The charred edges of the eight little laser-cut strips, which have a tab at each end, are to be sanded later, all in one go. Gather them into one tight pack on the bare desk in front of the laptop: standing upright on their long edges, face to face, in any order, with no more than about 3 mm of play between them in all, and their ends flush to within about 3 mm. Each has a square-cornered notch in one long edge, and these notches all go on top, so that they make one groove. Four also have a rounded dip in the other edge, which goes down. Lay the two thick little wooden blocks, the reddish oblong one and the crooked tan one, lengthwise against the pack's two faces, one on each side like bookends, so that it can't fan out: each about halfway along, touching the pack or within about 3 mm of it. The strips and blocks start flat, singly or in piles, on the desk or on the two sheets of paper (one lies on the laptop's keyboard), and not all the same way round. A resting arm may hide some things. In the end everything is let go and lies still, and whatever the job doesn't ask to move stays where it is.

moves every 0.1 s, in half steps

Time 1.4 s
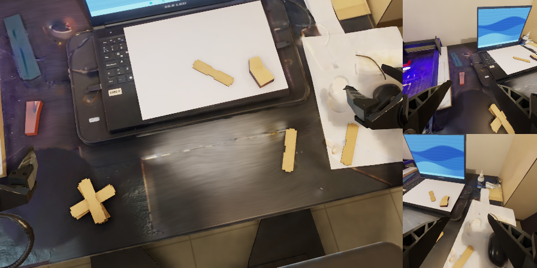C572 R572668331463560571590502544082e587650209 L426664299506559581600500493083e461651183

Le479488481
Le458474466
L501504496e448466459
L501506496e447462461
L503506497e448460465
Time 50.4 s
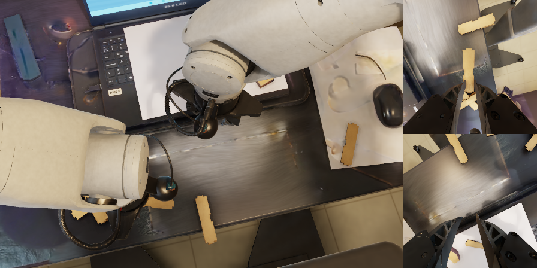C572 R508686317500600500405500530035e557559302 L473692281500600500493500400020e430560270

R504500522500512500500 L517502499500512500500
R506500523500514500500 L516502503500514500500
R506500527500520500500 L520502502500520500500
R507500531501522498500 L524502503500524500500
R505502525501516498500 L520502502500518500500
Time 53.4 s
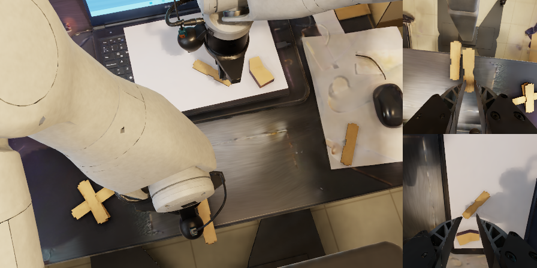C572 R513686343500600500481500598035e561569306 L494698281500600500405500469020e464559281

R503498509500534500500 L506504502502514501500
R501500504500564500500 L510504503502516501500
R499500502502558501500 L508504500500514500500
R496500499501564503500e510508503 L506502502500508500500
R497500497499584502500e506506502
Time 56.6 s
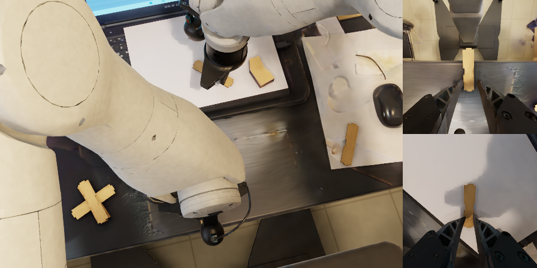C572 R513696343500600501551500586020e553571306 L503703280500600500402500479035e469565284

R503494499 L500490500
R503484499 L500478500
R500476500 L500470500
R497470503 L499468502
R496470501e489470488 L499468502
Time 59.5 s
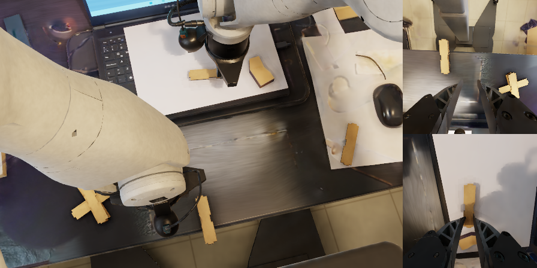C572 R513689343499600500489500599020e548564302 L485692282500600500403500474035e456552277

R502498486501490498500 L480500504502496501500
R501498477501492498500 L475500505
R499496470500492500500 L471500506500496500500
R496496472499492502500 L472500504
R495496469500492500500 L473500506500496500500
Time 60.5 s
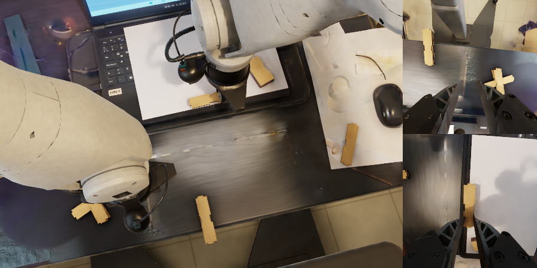C572 R513688330500600500473500596020e547557299 L474692283500600500405500469035e450551274

R497498470500488500500 L477500506500496500500e479502494
R497498470500488500500 L477500506e477502493
R498498480500492500500 L484502504
R498498480500490500500 L484502504500498500500
R495500475499486502500 L482502505500496500500
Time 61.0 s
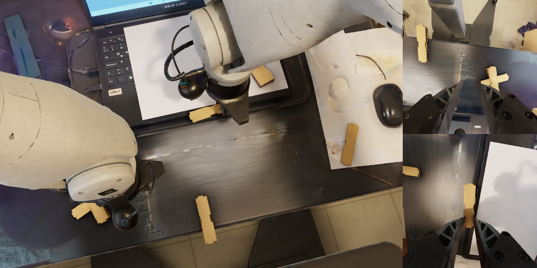C572 R512688324500600500464500593020e546555298 L470692284500600499406500467035e446551273

R495500469499486502500e505492497 L477502506
R497498470500486500500 L477500506502496501500
R497498470500486500500 L477500506
R496500480502490501500 L486502506
R496500478500488500500 L486502504500496500500
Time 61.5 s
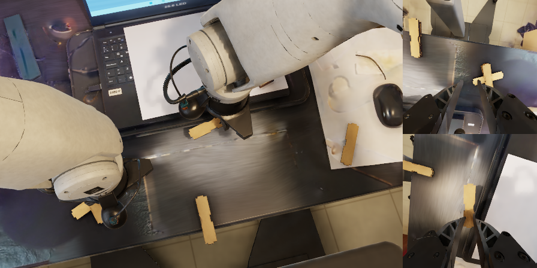C572 R512688318500600500454500589020e546553297 L465692285500600500406500465035e444551272

R498500474500484500500 L482502505
R497500470500482500500 L478504504500496500500
R497498470500482500500 L477504506500494500500
R497498476500488500500 L482502505
R497500476500486500500 L484504505
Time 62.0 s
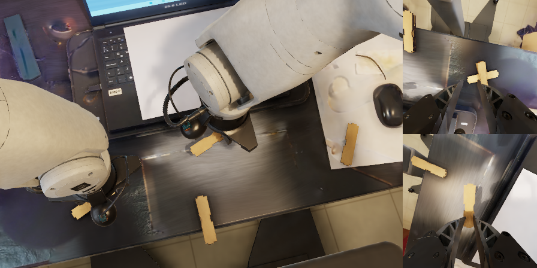C572 R512688311500600500442500581020e544551295 L461693285500600499408500461035e442551271

R496500474499482502500 L482506505502496501500
R495500469499480502500e501496498 L480506504502494501500
R496500474500482500500 L480504502
R496500472500482500500 L480506502500496500500
R496502472500478500500 L480506504500494500500
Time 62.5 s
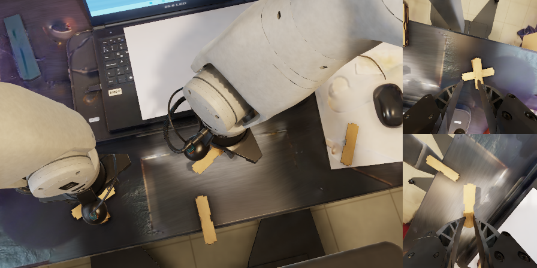C572 R511688305500600500429500570020e543550294 L456694286500600500409500458035e440552270

R497504468500476500500 L480506504500494500500
R496502480500484500500 L487506502
R496504478500482500500 L487506502500494500500
R497508476499476502500e499504502 L484506504500494500500
R498508472499476502500e501506504 L482506503500494500500
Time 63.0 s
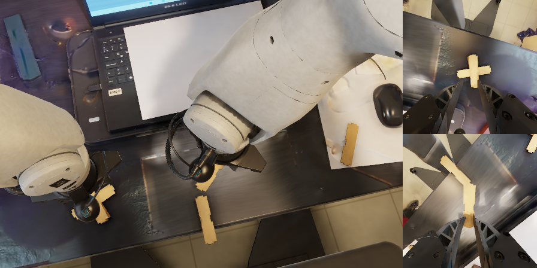C572 R511690299500600501416499555020e540550293 L453695287500600500411500454035e438553270

R496510474499476502500 L483508501500494500500
R496512474500474500500 L483508501500492500500
R499510477498478499500 L487508502500494500500
R498508479498476499500e502510507 L489506503500496500500
R497510482500476500500e505512510 L487506500
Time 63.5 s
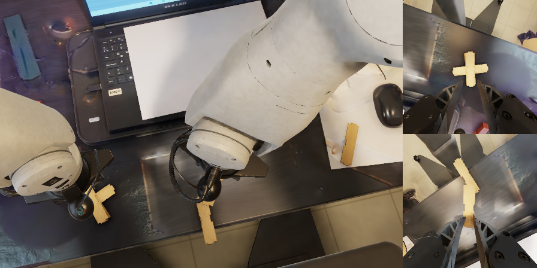C572 R511692295500600501407500537020e539551293 L450696287500600500413500450035e436554270

R496510480499478502500 L487506500500496500500
R497510482500478500500 L491504501
R499508483498478499500 L496502501
R498508485500480500500e505510510
R501506490500484500500e512512514
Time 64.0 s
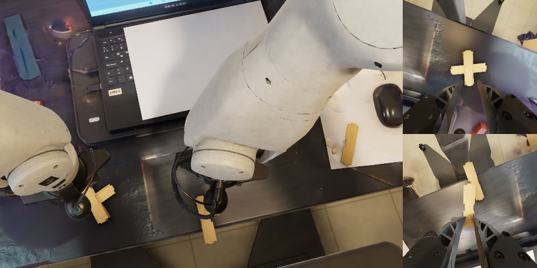C572 R510694291500600501402500517020e537553293 L449696287500600500414500449035e435554270

R498506487497486501500
R497506489499484502500
R499506489500482500500
R501506490498482499500e506510508
R500504494500488500500e515512513
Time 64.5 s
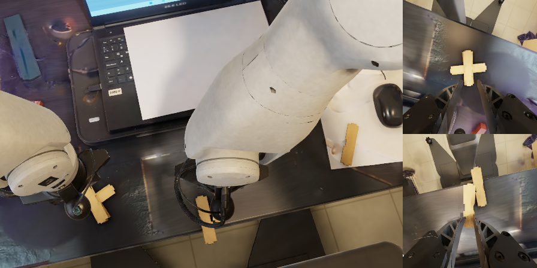C572 R510696289500600500400500502020e537555294 L448697287500600500414500448035e435554270

R496504492499488502500
R497506489499482502500
R499508489500480500500
R501506490498484499500
R499506491498486499500e509512511
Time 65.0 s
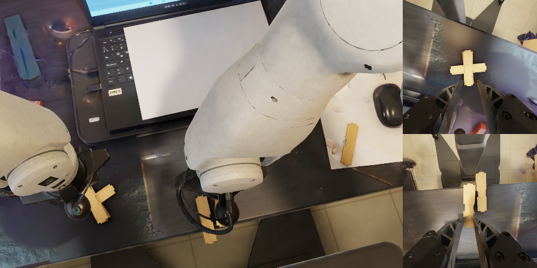C572 R510697287500600500401500486020e536556295 L448697287500600500414500448035e435554270

R497506495500486500500e512514514
R495506490499488502500
R498504493499492502500
R497502495
hold
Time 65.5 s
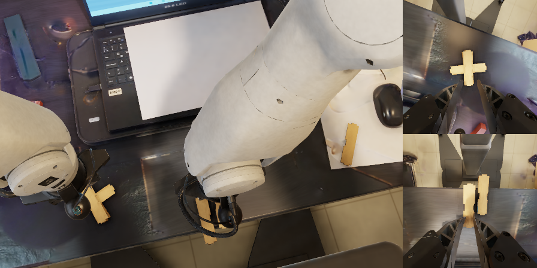C572 R510698286500600500402500479020e537558296 L448697287500600500414500448035e435555270

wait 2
R490504491 L502508501
R482506484 L502518501
R482506484 L504518501
R482506484500498500490e503520511 L504514501
R479508481500498500504e504524514 L504514501
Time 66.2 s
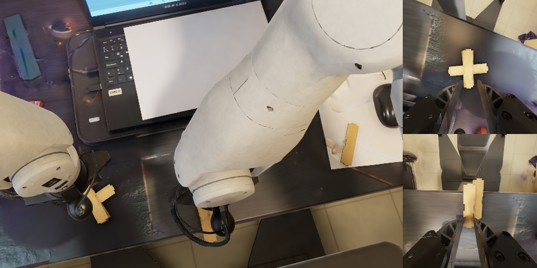C572 R507700283500600500402500478020e536561297 L448700287500600500415500448035e435557271

R475508480 L504514501
R481506486 L504512499
R486504490 L504510501
R492506493 L504508501
R495506496e509516511 L504508501
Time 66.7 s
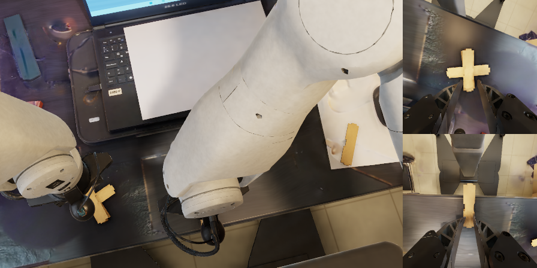C572 R503701280500600500402500478020e535564297 L448703287500600500415500448035e435560273

R498506499500498500490e513516512 L504506501
R496504499 L502504501
R498502499500500500516 L502502501500500500478
R498500499500500500516 L502502501500500500478
R498500499500500500511 L502500501500500500488
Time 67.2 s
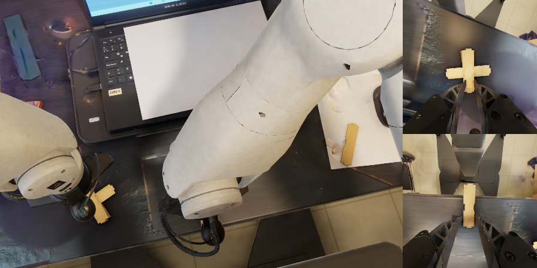C572 R503702280500600500403500477034e536566299 L448704287500600500415500448020e435561273

L502500501500502500494
L502500501500502500494
L502500501500500500494
L502500501500500500504
R500488500 L502494501
R500478500 L502486501
R500472500 L502478501
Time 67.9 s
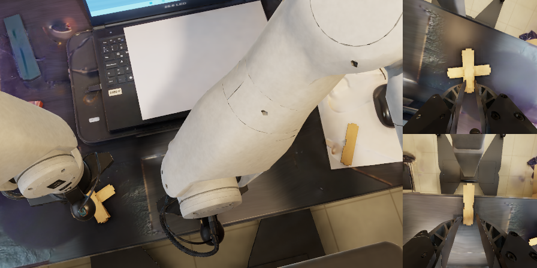C572 R503700280500600500403500477035e537564298 L449702287500600500414500448020e436559273

R500470500 L500476500
R500470500 L498474499
R500480500e520488504 L498480499
R502490501e515500507 L498486499
L499490497
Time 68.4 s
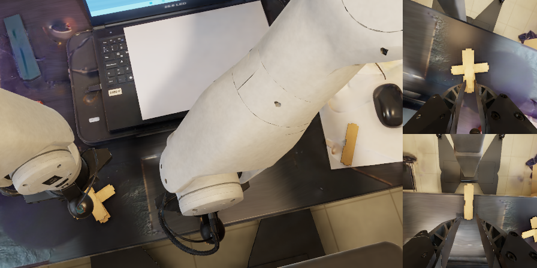C572 R503695280500600500403500477035e540560298 L449698288500600500414500449020e436555270

L499490497
L497490497
L497488497
L499488497
L499490497
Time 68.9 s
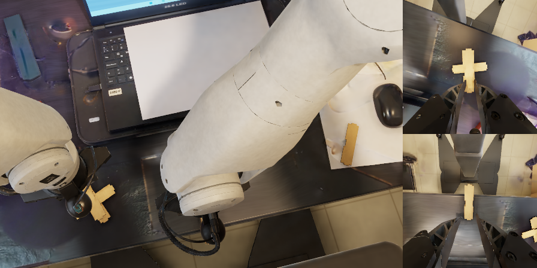C572 R503695280500600500403500477035e540560299 L449695288500600500414500449020e436553269

L499490497
L499494497
hold
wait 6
R510498503500498500500 L511498497
R521496506500494500500 L522496496
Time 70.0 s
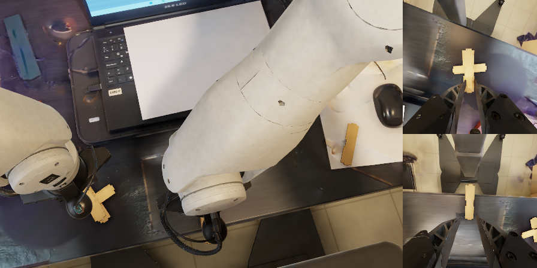C572 R503694280500600500403500477035e541560299 L449694287500600500415500448020e436552269

R528496511500494500500 L530494499500504500500
R530496511500494500500 L530494499
R531496509500494500500 L532496499
R531496509500494500500 L532496499502504501500
R519496506 L519498500
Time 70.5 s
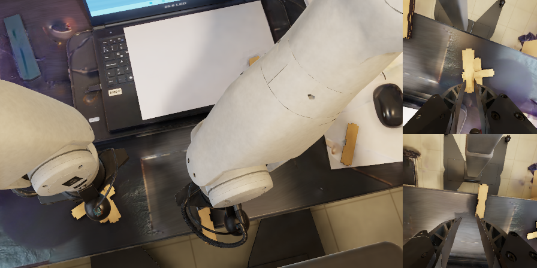C572 R511693283499600500405499470035e545556298 L457693286500600500414500450020e439552270

R519498506499494497500 L517498499
R525498508498490499500 L521498500500502500500
R530498511500490500500 L525498499500504500500
R530498511501492498500 L524498497500504500500
R530500511500492500500 L524498497500504500500
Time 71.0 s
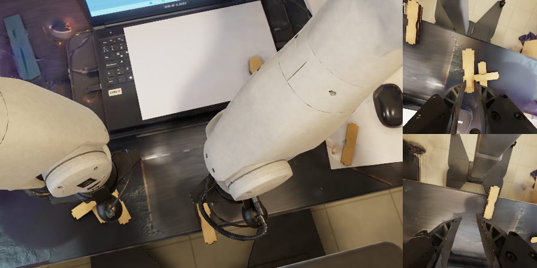C572 R517692285499600500408500462035e547554298 L462692286500600500413500451020e441551271

R530500511500490500500 L524500497500504500500
R531498509501490498500 L526500498
R519498506 L518500497500504500500
R522500505498494499500 L517500499
R527500508498490499500 L520500498500504500500
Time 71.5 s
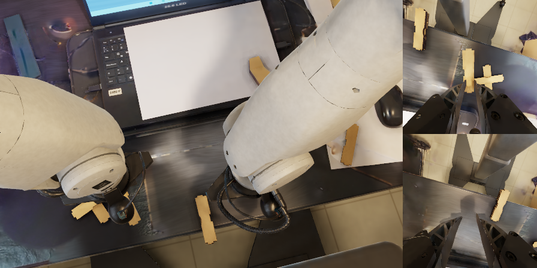C572 R522692287500600500411500454035e550552297 L467692285500600500412500453020e443551272

R530500511500492500500 L522500496
R531500509500492500500 L522502496500504500500
R531500508501490498500 L521502498
R531500509501490498500 L522502496500504500500
R527502508498492499500e516498501 L520500498
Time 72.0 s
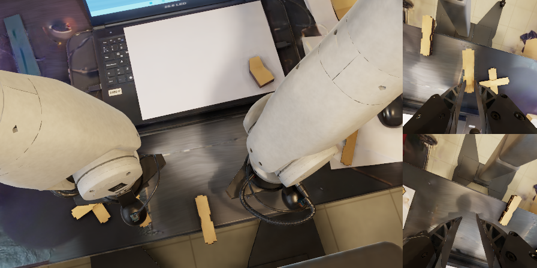C572 R529692290500600500416500446035e552550297 L471692285500600500411500455020e446552273

R527502508498492499500e518498501 L520500496500504500500
R529500509500490500500 L521502498500506500500
R531500509500488500500 L522502496
R531500509498488499500 L521502498500504500500e503508505
R531500509499488497500 L521502498500506500500
